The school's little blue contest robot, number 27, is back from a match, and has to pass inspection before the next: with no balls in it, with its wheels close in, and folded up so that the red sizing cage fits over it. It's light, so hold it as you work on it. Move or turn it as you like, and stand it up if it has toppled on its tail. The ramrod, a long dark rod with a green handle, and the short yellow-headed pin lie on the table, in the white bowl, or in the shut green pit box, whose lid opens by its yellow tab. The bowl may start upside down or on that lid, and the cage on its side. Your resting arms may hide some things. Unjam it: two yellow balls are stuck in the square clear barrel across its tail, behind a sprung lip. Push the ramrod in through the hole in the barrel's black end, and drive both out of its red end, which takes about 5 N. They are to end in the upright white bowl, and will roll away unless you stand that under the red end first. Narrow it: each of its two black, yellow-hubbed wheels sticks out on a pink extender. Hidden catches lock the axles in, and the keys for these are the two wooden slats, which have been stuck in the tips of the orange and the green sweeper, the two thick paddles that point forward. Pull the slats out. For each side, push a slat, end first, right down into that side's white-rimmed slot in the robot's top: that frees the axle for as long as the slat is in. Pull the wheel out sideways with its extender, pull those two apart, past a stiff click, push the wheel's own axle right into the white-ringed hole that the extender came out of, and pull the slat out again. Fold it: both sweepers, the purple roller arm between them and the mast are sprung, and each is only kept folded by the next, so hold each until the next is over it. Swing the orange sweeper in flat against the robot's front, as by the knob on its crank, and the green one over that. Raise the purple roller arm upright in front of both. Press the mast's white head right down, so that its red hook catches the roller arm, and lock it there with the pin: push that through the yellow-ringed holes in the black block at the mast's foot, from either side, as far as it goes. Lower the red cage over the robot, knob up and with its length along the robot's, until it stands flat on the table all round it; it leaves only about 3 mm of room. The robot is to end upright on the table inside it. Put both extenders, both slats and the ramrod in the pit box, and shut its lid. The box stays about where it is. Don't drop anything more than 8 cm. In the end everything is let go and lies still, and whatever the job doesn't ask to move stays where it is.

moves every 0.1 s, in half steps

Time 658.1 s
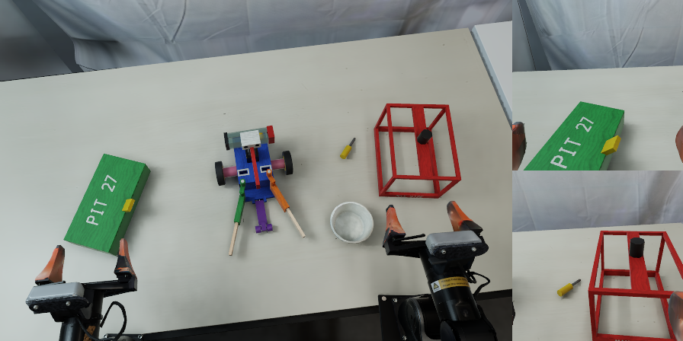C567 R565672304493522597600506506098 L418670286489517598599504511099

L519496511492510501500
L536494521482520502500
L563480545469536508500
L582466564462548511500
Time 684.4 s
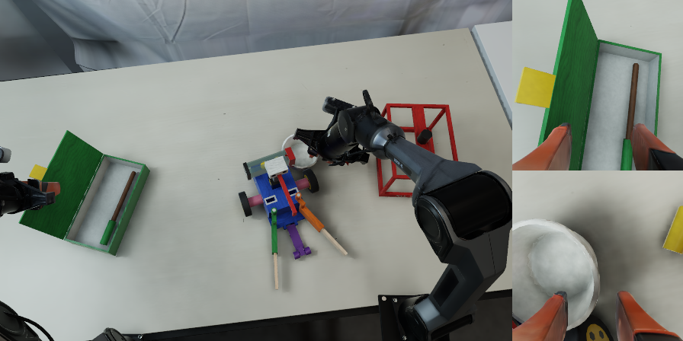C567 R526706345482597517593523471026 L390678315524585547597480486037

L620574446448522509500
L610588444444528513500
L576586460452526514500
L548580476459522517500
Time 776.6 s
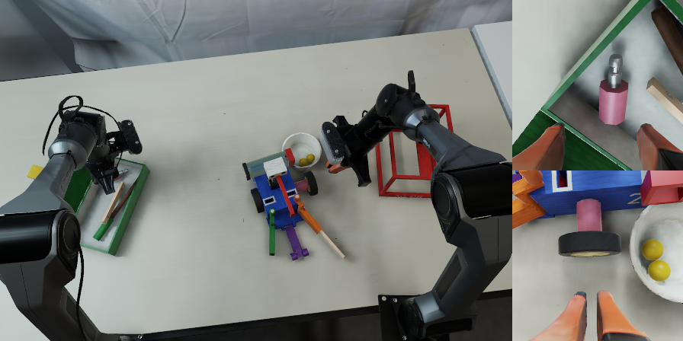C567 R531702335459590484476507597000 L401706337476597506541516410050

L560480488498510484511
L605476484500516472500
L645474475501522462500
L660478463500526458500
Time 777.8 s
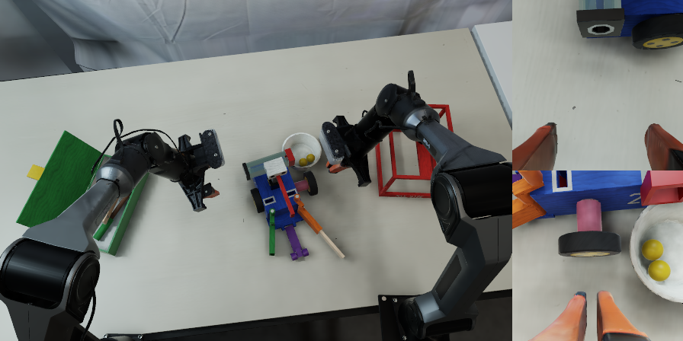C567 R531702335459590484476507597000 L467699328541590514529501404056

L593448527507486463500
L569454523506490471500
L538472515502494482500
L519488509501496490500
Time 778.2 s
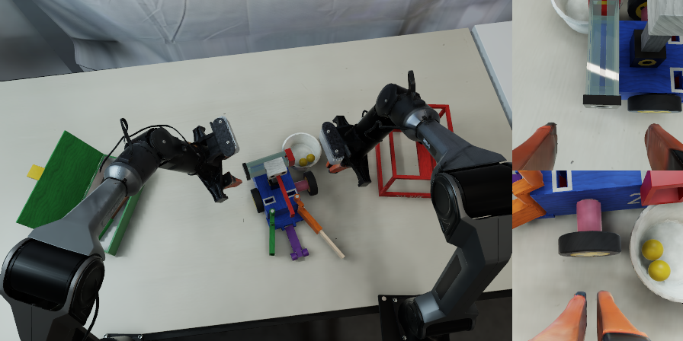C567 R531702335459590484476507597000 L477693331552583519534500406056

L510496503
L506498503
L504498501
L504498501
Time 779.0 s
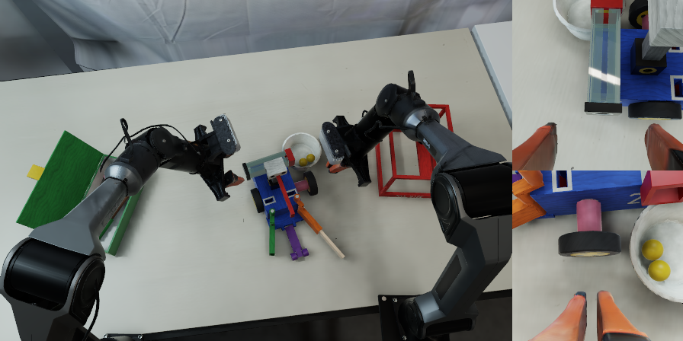C567 R531702335459590484476507597000 L478692332553582520535500406056

hold
L506510501
L512520504500502500500
L521534507
L529542508498504500500
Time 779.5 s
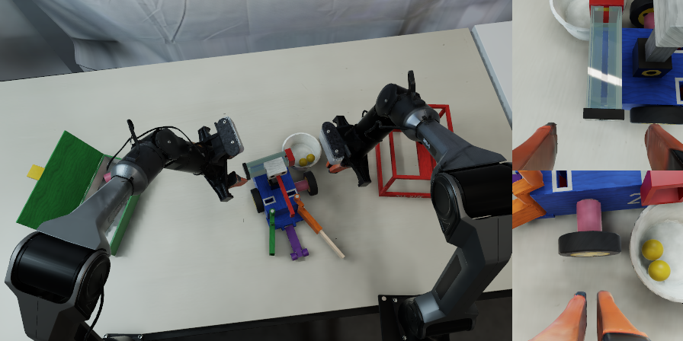C567 R531702335459590484476507597000 L480696332553582519535499406056

L529540508
L529536510
L525522511
L519514511
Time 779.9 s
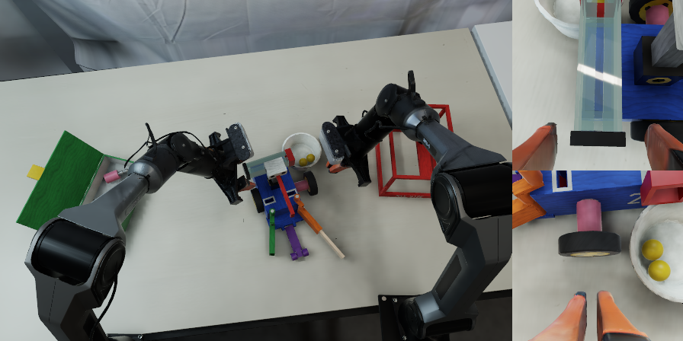C567 R531702335459590484476507597000 L484703333553583517534498406056

L513504510
L507498507
L505496507
L503494504
L503494504
L503494504
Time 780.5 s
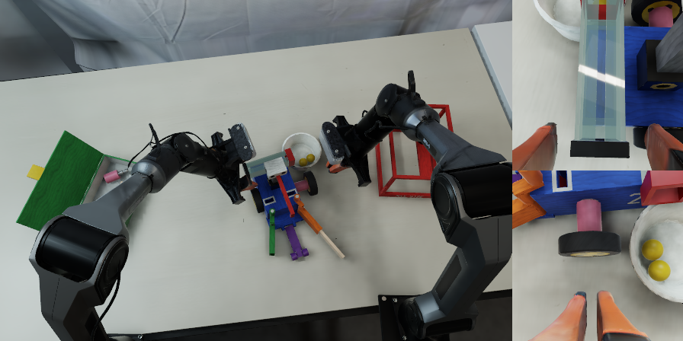C567 R531702335459590484476507597000 L485704333553583518534498406056

L504496503
hold
hold
L500498502500502500460
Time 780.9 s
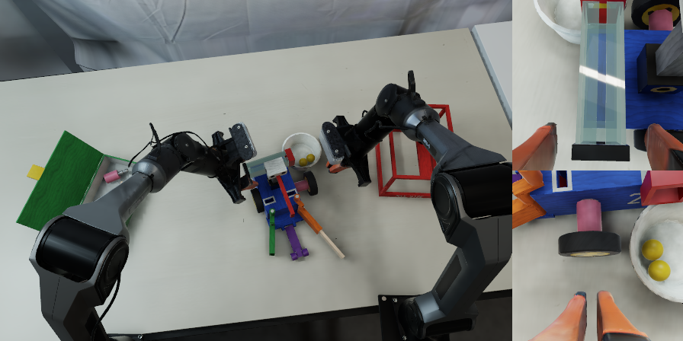C567 R531702335459590484476507597000 L486704334554582518534499406049

L500498500500502500460
L500500500500502500460
L498502500500500500471
L498502500500500500470
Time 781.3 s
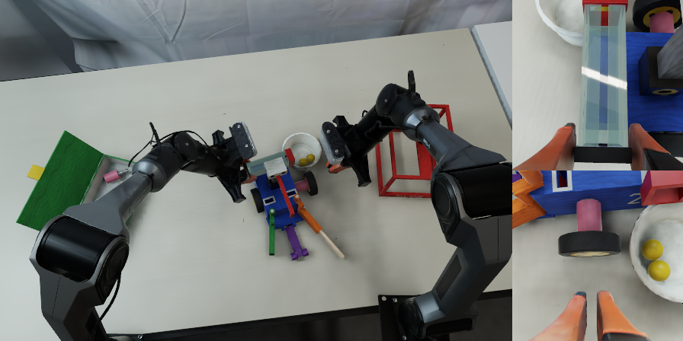C567 R531702335459590484476507597000 L486703334554582518533499406031

L498502500500502500470
hold
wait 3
L486500498500508502490
L472502500500514502490
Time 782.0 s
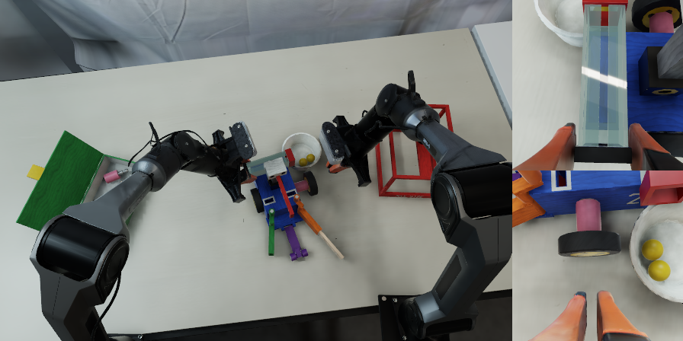C567 R531702335459590484476507597000 L486703334554582517531499405031

L445502501500526502490
L421502501500534502490
L407502504499540504490
L402502505499540504490
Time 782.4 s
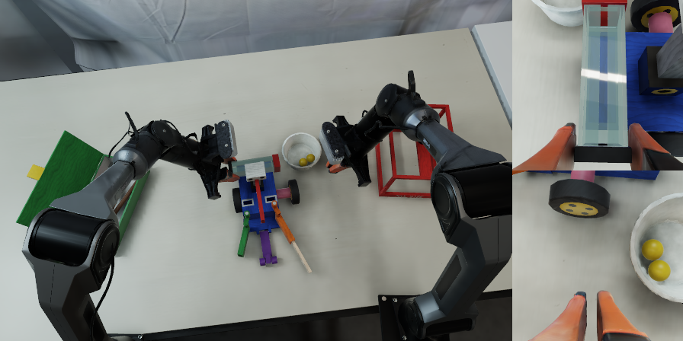C567 R531702335459590484476507597000 L475703335557582507512500401031

L411500502499536504490
L417500499499534504490
L436500497497526504490
L448500497497520504490
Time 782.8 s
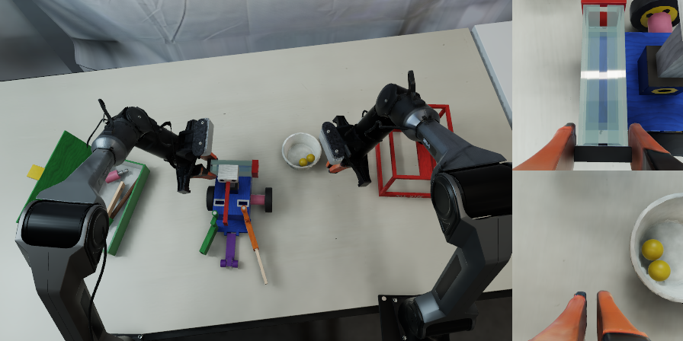C567 R531702335459590484476507597000 L465703336558582497495500400031

L466500495497512504490
L478500495497506504490
L484500496
L486500496
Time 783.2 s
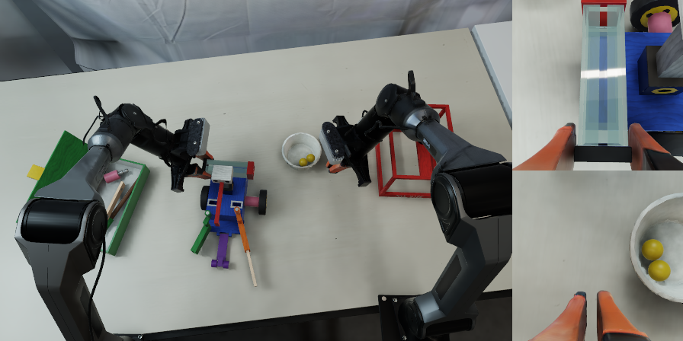C567 R531702335459590484476507597000 L463703336557582495491500400031

L487500494
L487500494
L488500496
L490500497
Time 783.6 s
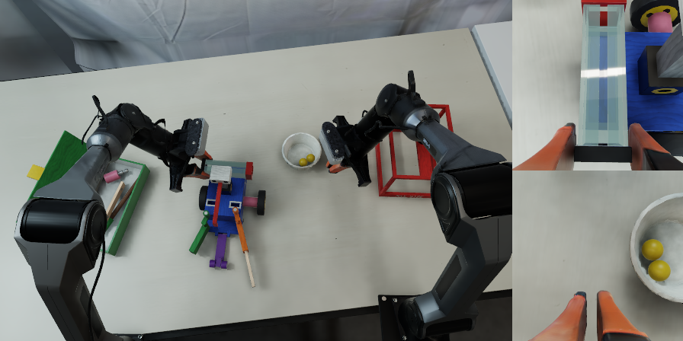C567 R531702335459590484476507597000 L462703336557582494491499400031

L494500497
L496500497
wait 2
R490502487506492497530
R480504471515482494530
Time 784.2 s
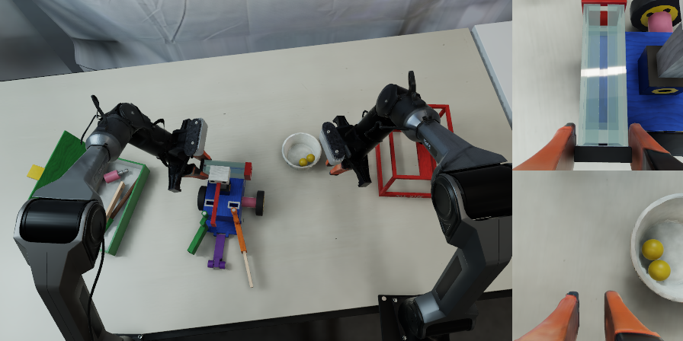C567 R531702334460590484475506597019 L461703336557582494490499400031

R463506447526464485520
R447510428537450481500
R442510420541444477500
R440510419543442478500
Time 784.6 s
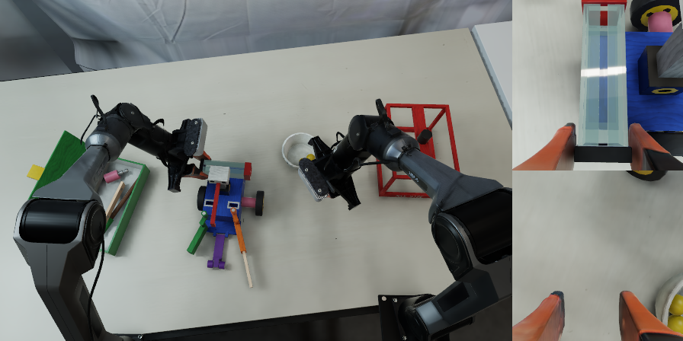C567 R522702322473596493450492586030 L461703336556582494490499400031

R442510422545444478500
R442508422545446478500
R440508421545446478500
R438506423545446480500
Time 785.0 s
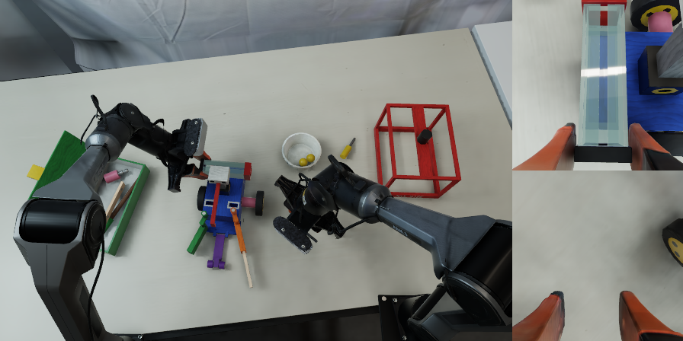C567 R512703307486599509422484561030 L461703336556582494490499400031

R438506423545444480500
R438504423545444480500
R438504421545444480500
R438504421545446482500
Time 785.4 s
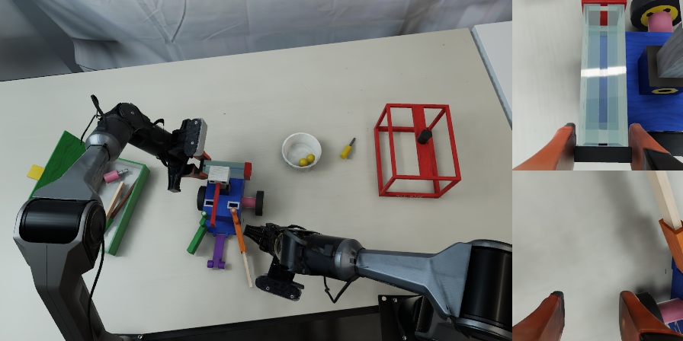C567 R501703293490595530405482526030 L461703336556582494490499400031

R442506420543446478500
R442506422543446478500
R443502428541450479500
R448502434539454481500
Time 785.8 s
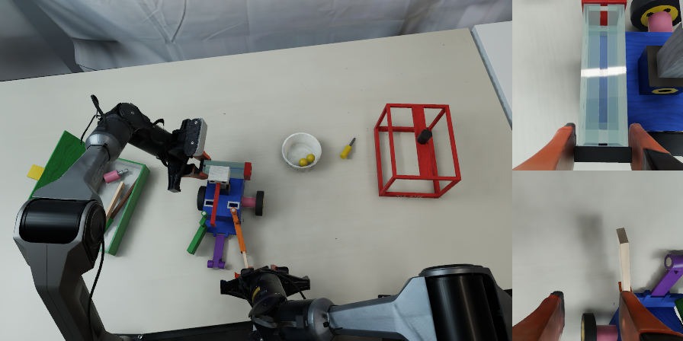C567 R491704278489587547401492491030 L461703336556582494490499400031

R460502450530464486500
R471502464524472489500
R482502481515484492500
R491502493509492495500
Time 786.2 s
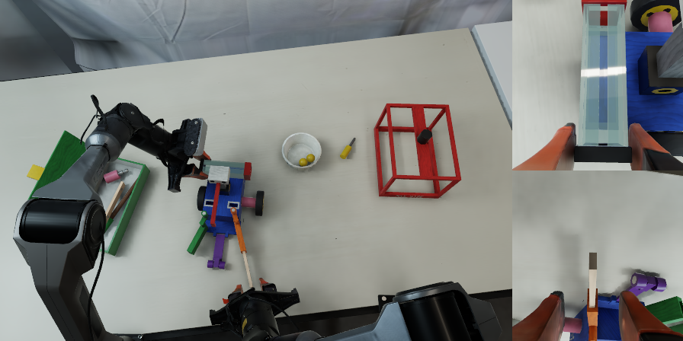C567 R487705272486582555403499477030 L461703336556582494491499400031

R496502499504496497500
hold
hold
R497510508
R496518514504498499500
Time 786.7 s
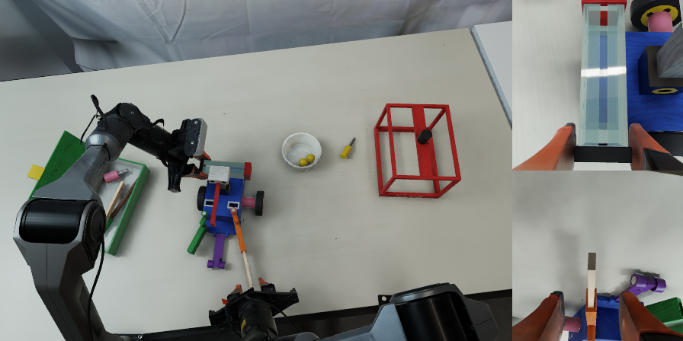C567 R486705273486581556403500476030 L461703336556582494491499400031

R497532524
R496544532
R498546532
R498544530500498502500
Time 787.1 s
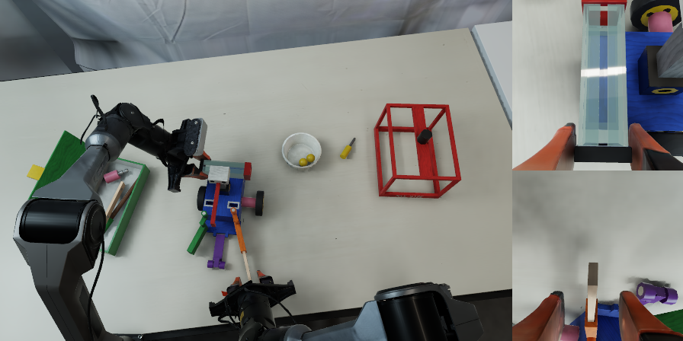C567 R486711278486581558403501475030 L461703336556582494491499400031

R499536522
R500530516
R501520510
R503512504
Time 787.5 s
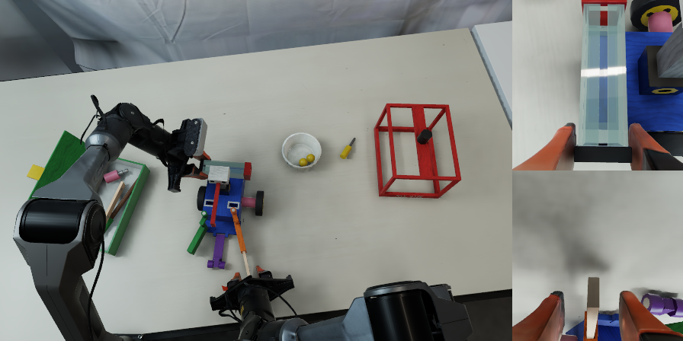C567 R485714280485580558403500475030 L461703336556582494491499400031

R504508503
R504508501
R504508501
R504506501
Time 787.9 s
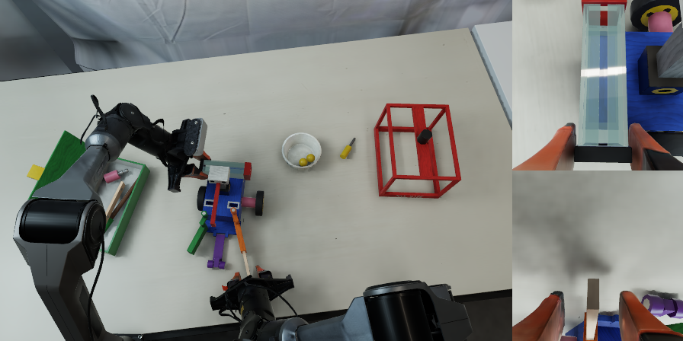C567 R485715280485580558403500475030 L461703336556582494491499400031

R504506501
R504504501
hold
hold
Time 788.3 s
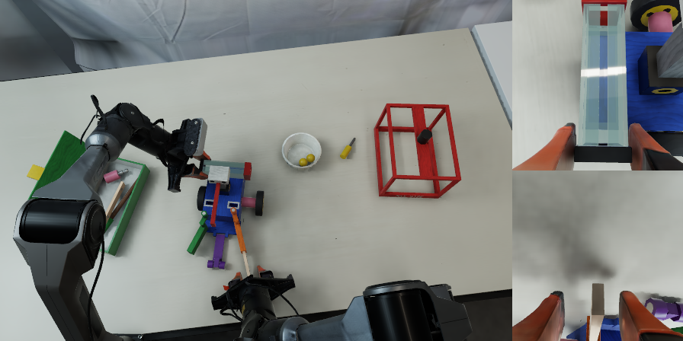C567 R486715280485581557403500475030 L461703336556582494491499400031

R500500500500500500470
R500500500500500500470
R500500500500500500485
R500500500500500500495
